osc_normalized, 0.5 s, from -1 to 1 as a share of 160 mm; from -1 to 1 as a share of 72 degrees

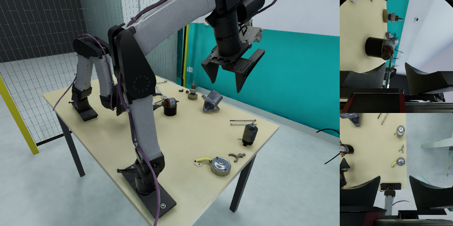R 274 -355 318, 48 -1 -88, 1 -100 2, 87. L 288 19 99, 100 -3 -8, 8 12 99, 57. Camera -177 -644 529, 53 66 -53, 78 -63 0

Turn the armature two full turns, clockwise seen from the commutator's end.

[0.000, 0.000, 0.000, 0.000, 0.000, 0.000, -0.99, -0.007, 0.002, -0.008, 0.003, -0.002, 0.002, -0.30]
